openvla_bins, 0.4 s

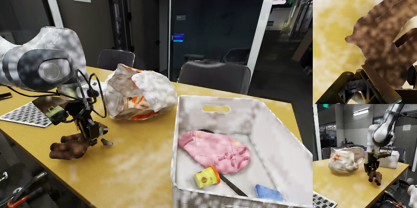R -233 121 539, 1 88 48, -75 -31 58, 47. Camera 409, -2 -88 -47

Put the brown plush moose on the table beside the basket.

128 134 132 128 128 128 22
